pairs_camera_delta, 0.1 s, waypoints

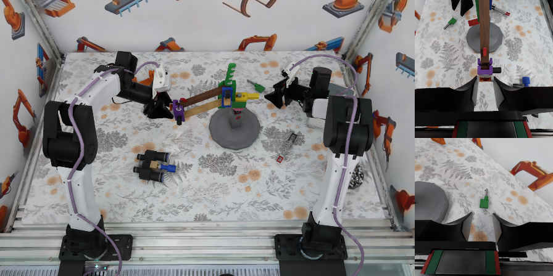R 234 -172 1147, -74 -39 55, 61 -72 32, 52. L -117 -92 1012, 88 23 42, 1 87 -50, 36. Camera 948, 1 -50 -87

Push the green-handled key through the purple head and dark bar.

R: position x=-1 y=-2 z=+1 rotation rx=+0.1 ry=-0.1 rz=+0.1 grip=+1 | L: position x=+0 y=+0 z=+0 rotation rx=+0.2 ry=+0.2 rz=+0.0 grip=-36
